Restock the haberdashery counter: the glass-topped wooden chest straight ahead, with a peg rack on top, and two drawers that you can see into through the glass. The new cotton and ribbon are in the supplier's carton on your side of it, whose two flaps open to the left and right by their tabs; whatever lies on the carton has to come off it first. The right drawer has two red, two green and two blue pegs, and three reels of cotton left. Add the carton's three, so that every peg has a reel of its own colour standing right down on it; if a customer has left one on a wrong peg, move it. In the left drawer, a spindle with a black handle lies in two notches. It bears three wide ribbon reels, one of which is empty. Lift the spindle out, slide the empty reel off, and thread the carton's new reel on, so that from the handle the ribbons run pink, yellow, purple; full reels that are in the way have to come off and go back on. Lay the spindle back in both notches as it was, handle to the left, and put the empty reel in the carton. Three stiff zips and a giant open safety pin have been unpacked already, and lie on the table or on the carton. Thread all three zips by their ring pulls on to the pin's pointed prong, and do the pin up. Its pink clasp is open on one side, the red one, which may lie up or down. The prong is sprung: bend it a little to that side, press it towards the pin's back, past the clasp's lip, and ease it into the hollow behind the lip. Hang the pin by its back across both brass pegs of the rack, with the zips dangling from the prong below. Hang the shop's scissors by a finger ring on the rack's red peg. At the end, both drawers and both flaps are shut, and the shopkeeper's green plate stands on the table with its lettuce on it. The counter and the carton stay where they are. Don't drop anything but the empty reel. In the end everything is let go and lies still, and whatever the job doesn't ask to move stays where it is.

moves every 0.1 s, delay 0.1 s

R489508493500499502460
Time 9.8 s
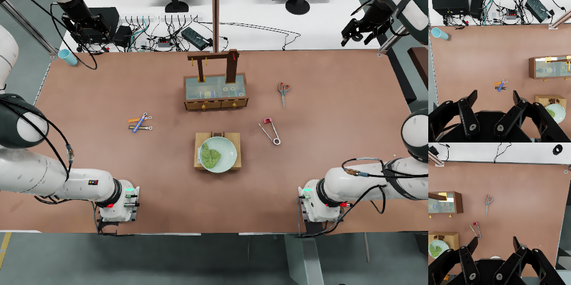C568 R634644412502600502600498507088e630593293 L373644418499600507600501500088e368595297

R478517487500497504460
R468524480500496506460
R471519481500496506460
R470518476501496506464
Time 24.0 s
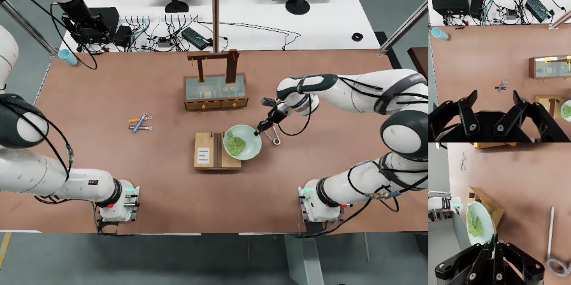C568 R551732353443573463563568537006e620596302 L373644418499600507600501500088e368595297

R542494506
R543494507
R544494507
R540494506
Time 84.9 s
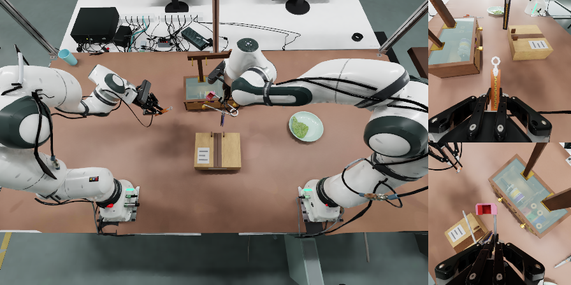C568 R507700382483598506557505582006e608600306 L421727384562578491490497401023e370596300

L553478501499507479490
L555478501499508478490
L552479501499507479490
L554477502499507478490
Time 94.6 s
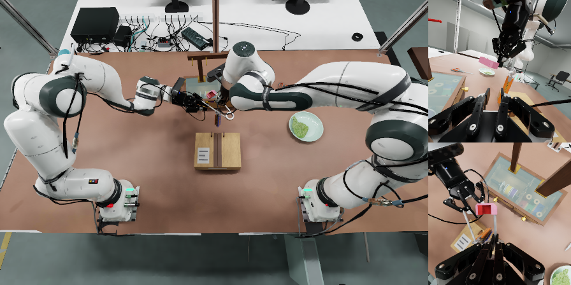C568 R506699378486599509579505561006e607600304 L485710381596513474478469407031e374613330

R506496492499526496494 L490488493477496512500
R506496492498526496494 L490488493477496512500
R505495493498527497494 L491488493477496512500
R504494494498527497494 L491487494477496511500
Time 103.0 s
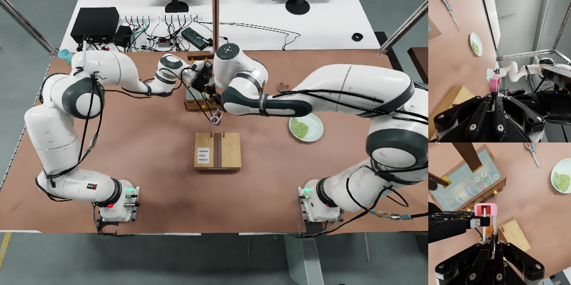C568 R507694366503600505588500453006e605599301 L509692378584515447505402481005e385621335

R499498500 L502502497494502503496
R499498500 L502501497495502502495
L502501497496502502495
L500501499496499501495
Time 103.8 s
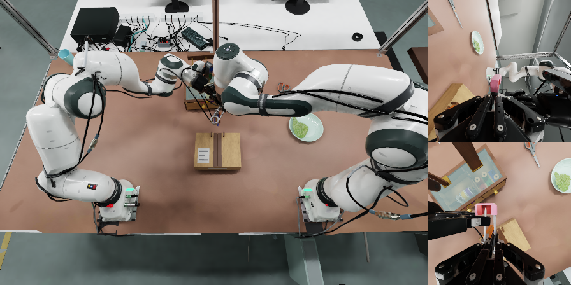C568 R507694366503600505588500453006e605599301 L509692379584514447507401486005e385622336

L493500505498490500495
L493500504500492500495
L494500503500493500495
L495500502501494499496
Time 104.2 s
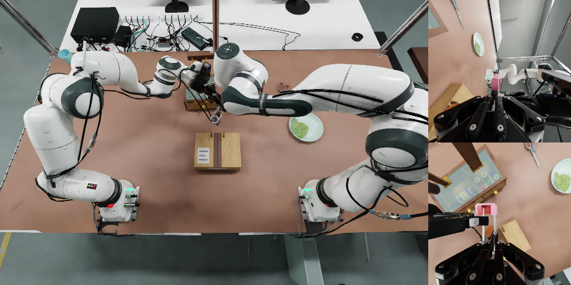C568 R507694366503600505588500453006e605599301 L508692380586513450508401488005e385620335

L496500502501494499496
L496501502501494499522
L496501502501495499522
L497501501501496500522
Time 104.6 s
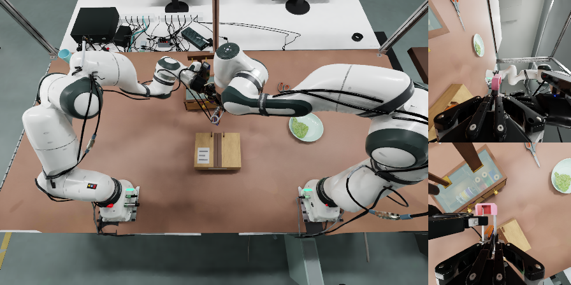C568 R506693366502600505588500453006e605599301 L508692380587512453508401489017e384619334

L496502499501498500509
R503500499 L487501503
R503500500 L481499508
R503500500 L478498511
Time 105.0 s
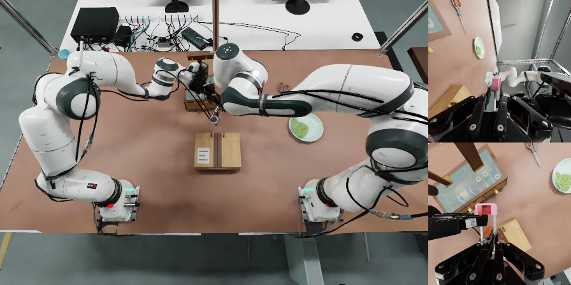C568 R506693366502600505588501453006e605599301 L506692381588513455508401488027e383618333

R503500500 L482497509
R503500500 L484498505
R503500500 L486499502
R503500500 L487500501500503501500
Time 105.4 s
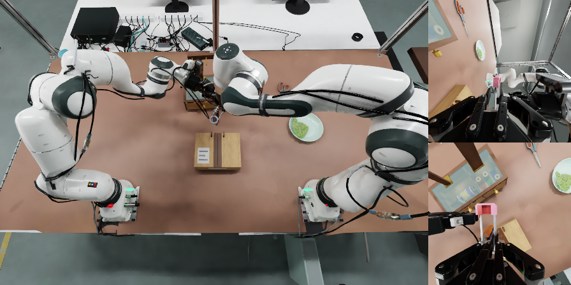C568 R506693366502600505588501453006e605599301 L502691384590512457508401488027e381617333

R503500500 L486500501500503501500
R502500500 L486501501500504501500
R502500501 L488501499500504501500
L488502499500504501500
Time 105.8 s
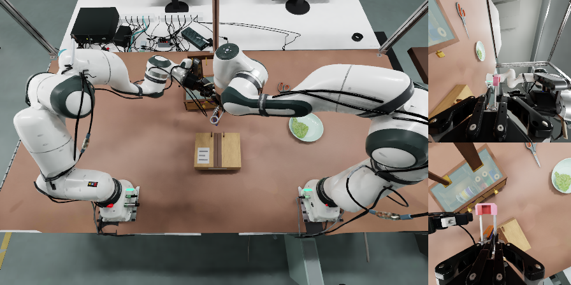C568 R506693366503600505588500453006e605599301 L499690386590512458508401489027e380617333

L488502499500504501500
L489503499500504501500
L491503498501505501500
L493503497501505502500
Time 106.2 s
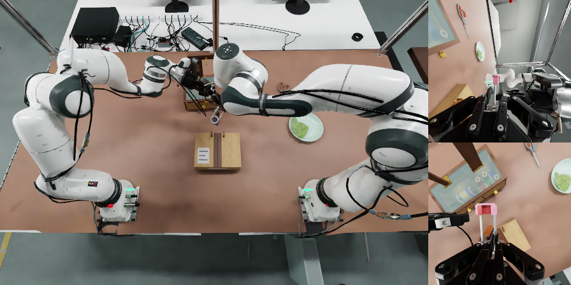C568 R506694366503600505588500453006e605599301 L497690387590511458507401489027e379616333

L494503496501505502500
L494504496501505502500
L494504496501505502500
L496503497500504502500
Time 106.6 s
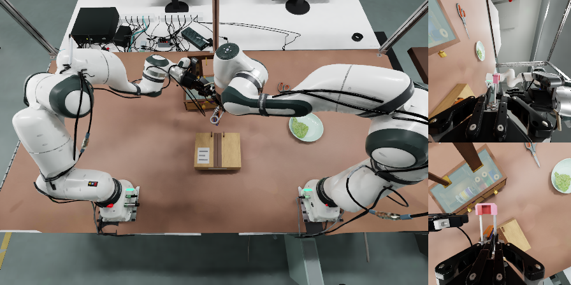C568 R506694366503600505588500453006e605599301 L497690386590512457507401488027e379616333

L498502500
hold
L502499503
L503500503
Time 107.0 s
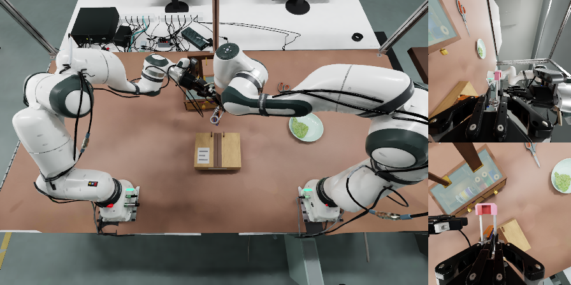C568 R506694366503600505588500453006e605599301 L495690385588513455508401487027e379616333

L503501502
L503502501
L503502500
L503503501
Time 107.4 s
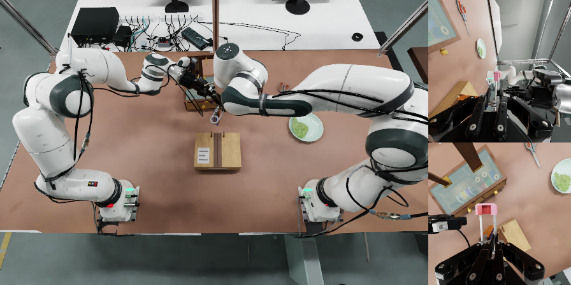C568 R506693366503600505588500453006e605599301 L495690386588513455509401488027e379616333

L502502501
L501502502
L501501502
hold
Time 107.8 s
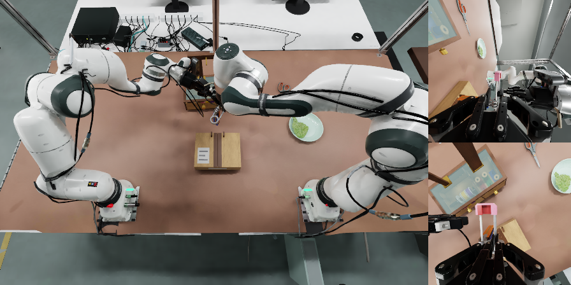C568 R506693366503600505588500453006e605599301 L496690386588513454509401488027e379617333

hold
hold
hold
hold
R499498505498494495494 L487502497504496505524
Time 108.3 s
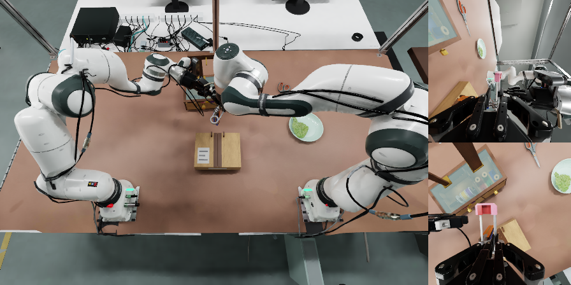C568 R506693366503600505588500453006e605600301 L496691386588513454509401488027e379617333

R497495512496487491494 L473505495509492510524
R493493518494482488494 L460508493512488516523
R485494523493479487494 L449508488515486520509
R481498526493478486494 L439507489517484522500
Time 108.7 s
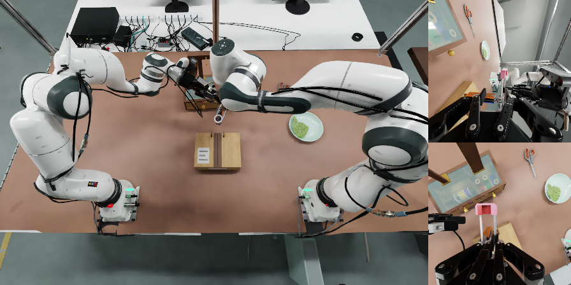C568 R510690368512599505593490464006e602601304 L493693386589521459516403485051e379613329

R479500526493478486494 L436506485516484523500
R480501526493478486494 L437509481515485523500
R482500526494478486494 L438512479513485524500
R484498526495478486494 L438514480512485524500
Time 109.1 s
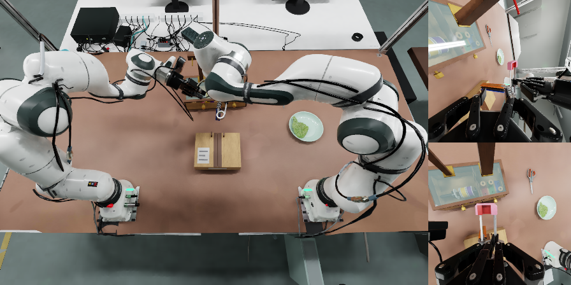C568 R509688375527596505595474486006e593609312 L479694386587544477538411475050e377601311

R486498526496478485494 L438514481511485524500
R486498525497478485494 L438513481510485524500
R487498525498478485494 L440513481509484524500
R486500524499478486494 L441512480508484525500
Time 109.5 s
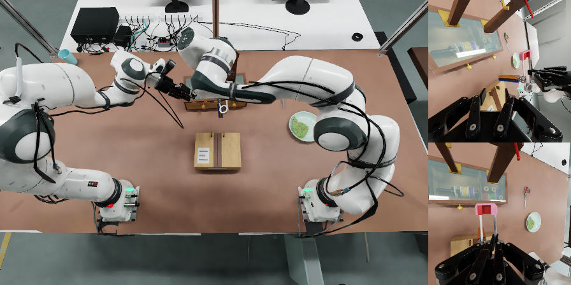C568 R508685383543589513589456510006e582620317 L463697384575566495563427474050e376594291

R486500524499479486494 L442512480508485525500
R486501524500479485494e462547500 L442512481507485525500
R486501524501479485494 L441512482507485525500
R484502523503478486494e472535495 L440512483506485525500
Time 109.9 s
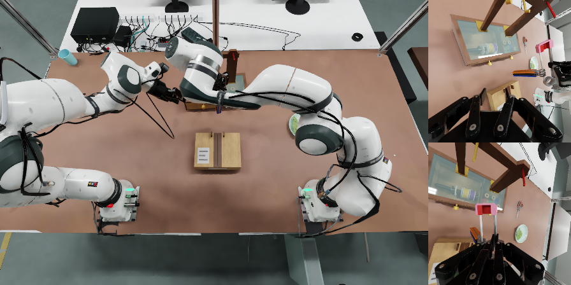C568 R506682390552581526577442527006e573629316 L450700381557582508581445480050e376593277

R484503522504478486494e479525494 L438512484506485525500
R484503521505478486494 L436512485505484525500
R484502522506477486494 L435512486505484525500
R483503522507477487494 L434512487504484526500
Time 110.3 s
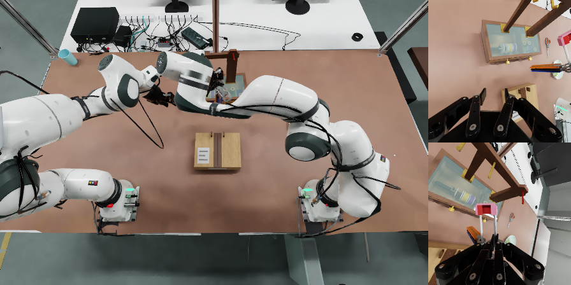C568 R503680396555573541563432537006e568634314 L439702379538591515592464488050e377593267

R483504521507477486494 L433512487504484527500
R485504520508477486494 L438511487503485524500
R486502518509476486494 L443510487501487522500
R486501516510476487494 L452508489501490517500
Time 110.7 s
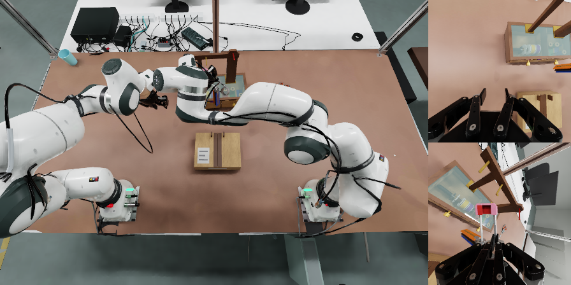C568 R497680402552561559545421542006e568634312 L425705377514597520599486501050e381595259

R488500514511476487494 L460506491501492513500
R488500513511477488494 L469505492501495509500
R488501512512477488494 L475505493501496507500
R488502511512477489494 L478504493501497506500
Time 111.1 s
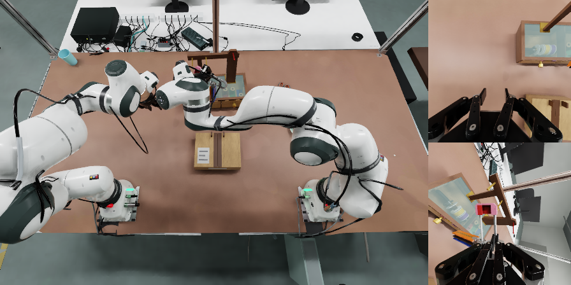C568 R491678408542547577527412539006e570628310 L419706376504598520600495506050e384596257

R487504510512476490494 L480504494502497505500
R486505509513477492494 L480503494502498505500
R486505508513477494494 L480503494502498505500
R492506504509484496494 L482502495502498504500
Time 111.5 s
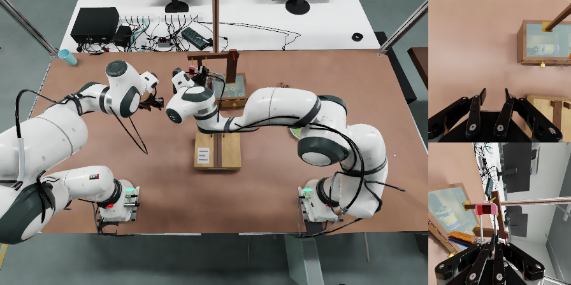C568 R485677413526532591511405530006e574623309 L418706375502598520600496507050e385597256

R493506502508486497494 L487500496502499503500
R493505501508487498494 L493499498
R490504502508486498494 L499499499
R493506501506489499494 L502499500
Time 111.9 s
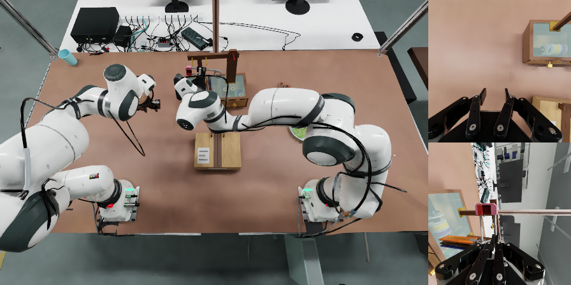C568 R481676415513521597504402521006e576620308 L413707374498597522600500509050e386598252

R494506500505490499494 L503500501
R493505500505490499494 L504501501
R492505500505490499494 L504501501
R494506500504491499494 L504501501
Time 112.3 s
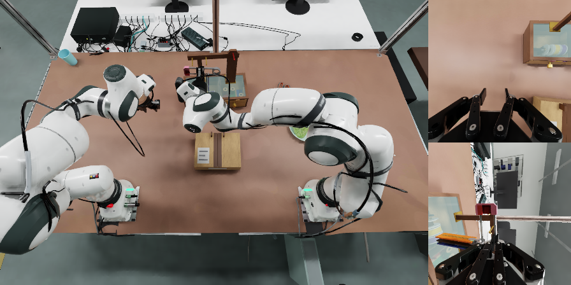C568 R479676417504514599500401514006e577619308 L413706374498597523600500509050e387598251

R495506499503492500494 L504501501
R497506498502494500494 L504501501
R499506497501496500494 L504501501
R500506496 L504501501
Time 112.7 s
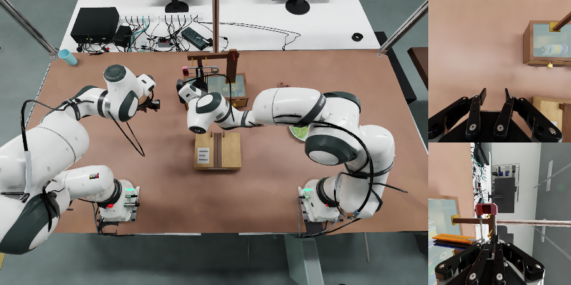C568 R477676417498510599499401510006e578619308 L413706374498597523600500509050e387598251

R499506496 L504501501
R499506496 L504501501
R500505497 L504501501
R500503498 L503500501
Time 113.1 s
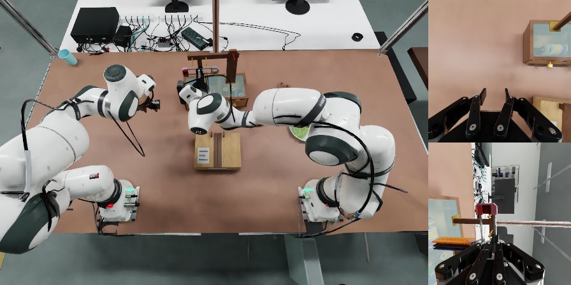C568 R477677417496510599499401510006e578618308 L413707374498597522600500508050e387598252

L502500501
hold
hold
hold
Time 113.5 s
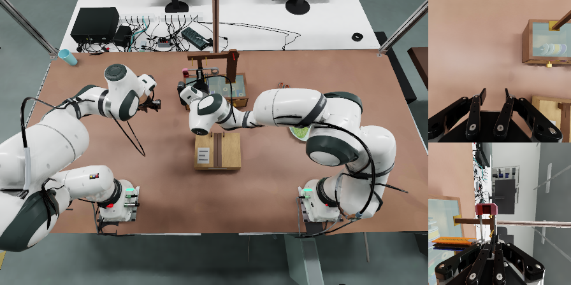C568 R477678416496510599499401510006e578618307 L414707374499598522600499508050e386598253

hold
hold
hold
hold
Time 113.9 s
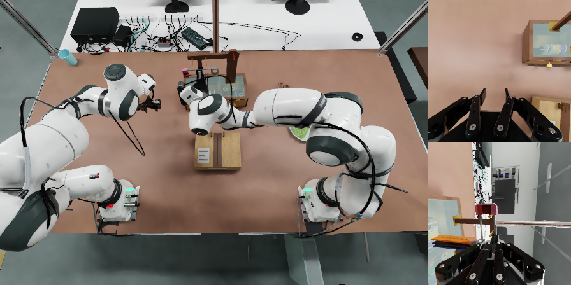C568 R477677416496510599499401510006e578618307 L414707374499598522600499508050e386598253

R499502506
R498503512
R497505517
R496506521
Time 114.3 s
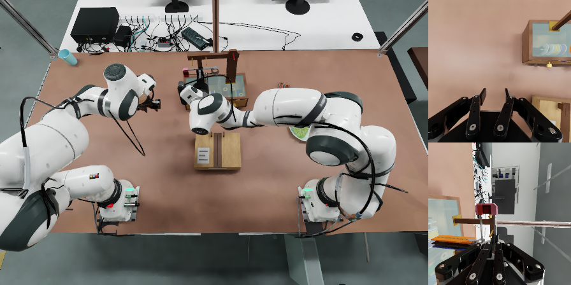C568 R478677417495510599499401510006e578618308 L414707374499598522600499508050e386598253

R493506526
R491507529
R490507532
R490507534
